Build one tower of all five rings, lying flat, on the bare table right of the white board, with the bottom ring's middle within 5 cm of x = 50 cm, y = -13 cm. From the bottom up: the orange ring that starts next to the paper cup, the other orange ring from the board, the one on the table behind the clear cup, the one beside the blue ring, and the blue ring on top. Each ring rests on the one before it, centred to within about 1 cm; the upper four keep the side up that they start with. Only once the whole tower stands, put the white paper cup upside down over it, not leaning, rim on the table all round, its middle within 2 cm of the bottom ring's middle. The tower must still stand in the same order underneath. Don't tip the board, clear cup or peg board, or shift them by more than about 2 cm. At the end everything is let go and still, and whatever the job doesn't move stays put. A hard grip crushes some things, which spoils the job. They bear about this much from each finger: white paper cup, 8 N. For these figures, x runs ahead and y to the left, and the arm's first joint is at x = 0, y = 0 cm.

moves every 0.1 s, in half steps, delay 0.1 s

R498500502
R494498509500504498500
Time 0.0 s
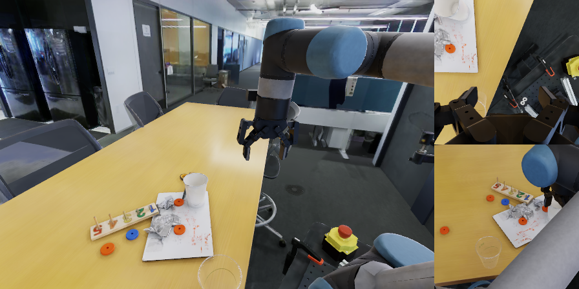C525 R536567366498600498599502510085

R487496518501510496500
R479496527501516494500
R469496535501520494500
R462498542501524492500
R452500548502530490500
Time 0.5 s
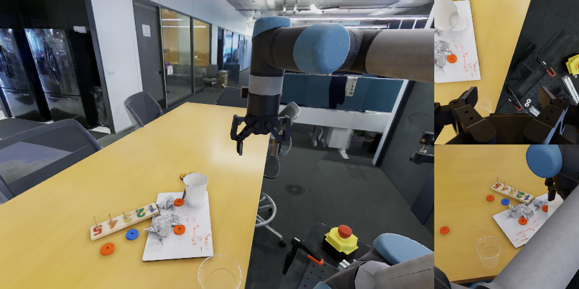C525 R531566373502600499600498498085

R443504554502532488500
R434510557504534489500
R424516559506536487500
R416522558510540488500
R408528558510540488500
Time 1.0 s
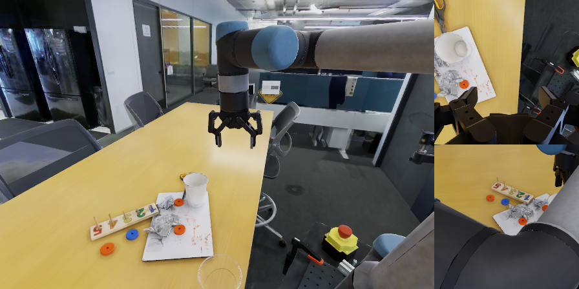C525 R516568386512599502595489470085

R401536553512540490500
R395544550514540490500
R392550543516540491500
R391556537516538491500
R393562527516536493500
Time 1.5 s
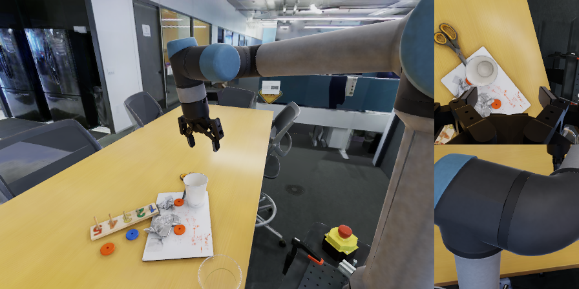C525 R492578397521598508579488440085

R394564521518534493500
R402564514517532495500
R409562509517528497500
R420560503514524499500
R431554499513520498500
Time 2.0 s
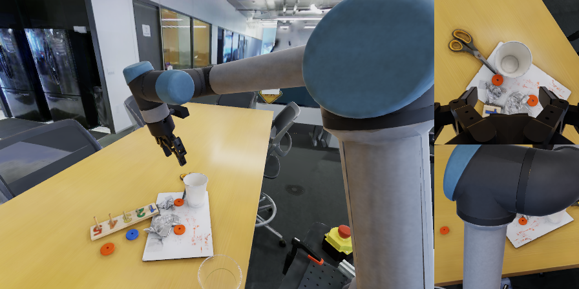C525 R470591401526595515562496422085

R443546498511518498500
R458536496509512498500
R474524497506508499500
R488512498
R498506498
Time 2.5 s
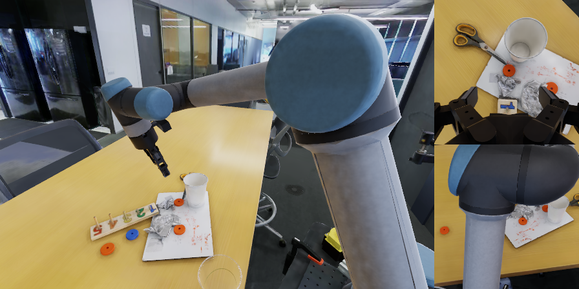C525 R461598401528594519554500416085

R500504498
R500504498
hold
R501504496
R500504498
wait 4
R516562513501508494500
R551672532506524487500
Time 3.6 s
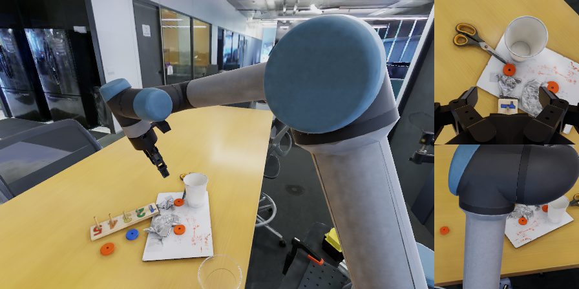C525 R462600401529594519554500416085

R571714536509532483500
R551638522506522489500
R519542508503508496500
hold
hold
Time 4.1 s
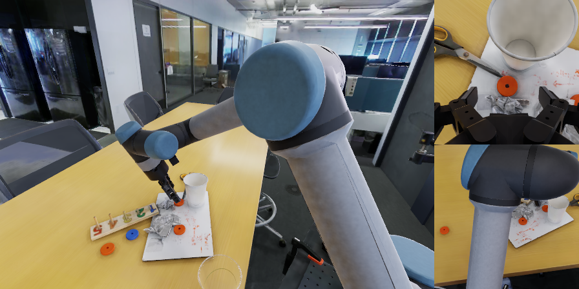C525 R471628405539590518541500409085

hold
hold
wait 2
R500496502500500500463
R498496502500500500463
R498498502500500500464
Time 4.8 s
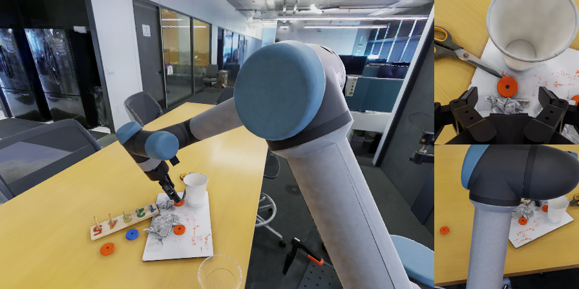C525 R471627405539590518541500409069

R500502502500500502479
R504512503500500502495
R509520504
R511524504
R511528504
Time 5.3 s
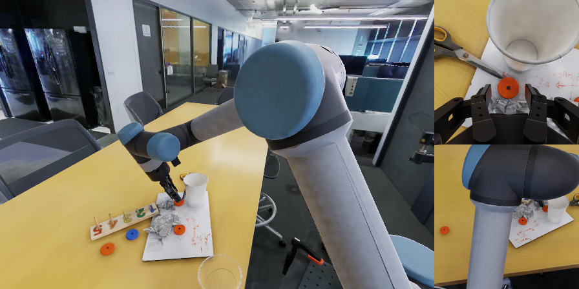C525 R472630406538591518541501409048

R511530504
R511532504
R510522502
R506514501
R504508501
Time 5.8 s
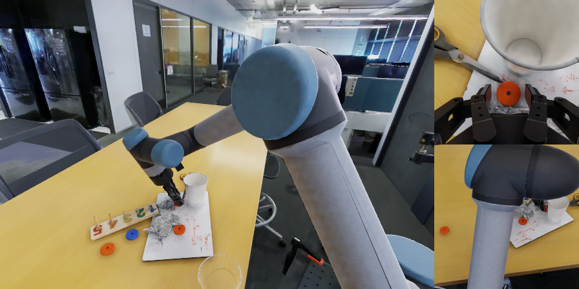C525 R473634407538591518541501409048

R502506500
R502506500
R502504498498498498488
R502504500500498498488
R500502500500500500489
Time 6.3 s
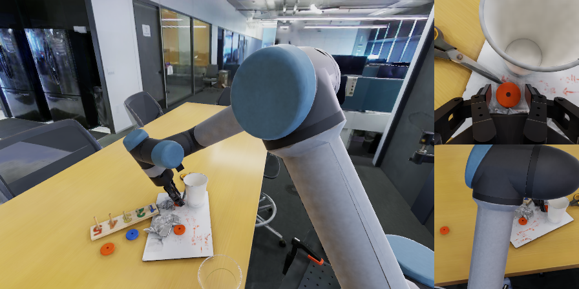C525 R474635407539591518542500409037

hold
hold
hold
R505498493500500500492
R510496490500500500492
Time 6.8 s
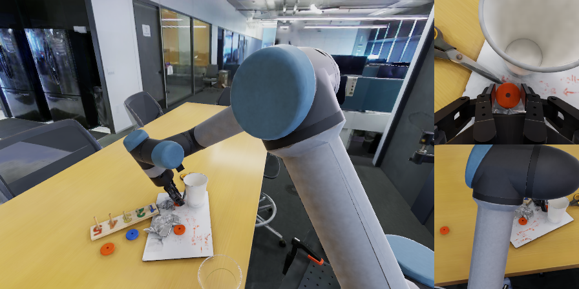C525 R474635407538591518541500409036

R510496490500500500492
R503482496500500500494
R501472496500500500494
R496466501500500500494
R496466501
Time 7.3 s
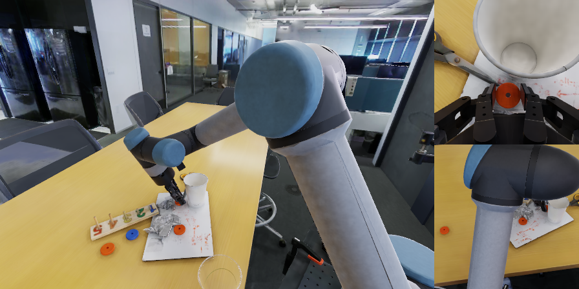C525 R475632406539590517541499409034

R495462503
R495462503
R495470503
R495482503
R497490504
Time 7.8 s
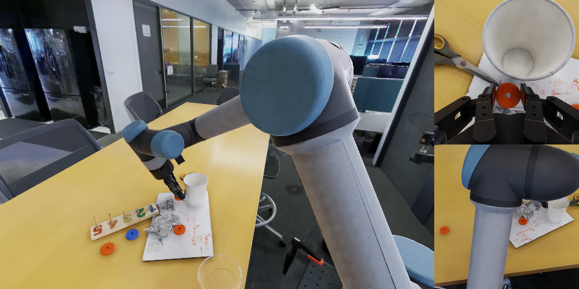C525 R475627406539590517541499409034

R498490502
R498492502
R498492502
R498494502
R498496502
hold
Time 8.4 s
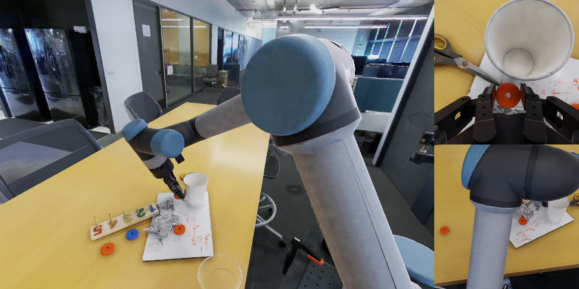C525 R474626406539591517541500409034

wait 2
R490476508502502502490
R468416529508512510490
R444336549516522521490
R438272558521532528490
R450248548521534530490
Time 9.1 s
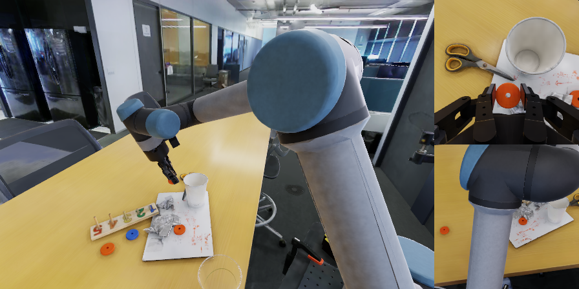C525 R466601413531593521530511405034

R469270533518530526490
R487342516511520518490
R499426508504510509490
R502484502
hold
